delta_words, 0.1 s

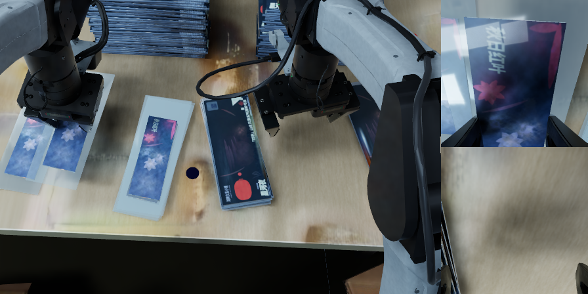R 155 651 383, 6 100 -3, 97 -5 24, 93. L -192 651 373, -4 100 -1, 99 4 -12, 48. Camera 714, 4 89 46, 100 -5 0

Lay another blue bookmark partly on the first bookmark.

R left 38 up 12 near 7 tipaway 2 cw 2 tipleft 1 open 1 L left 26 down 4 away 1 cw 1 close 6
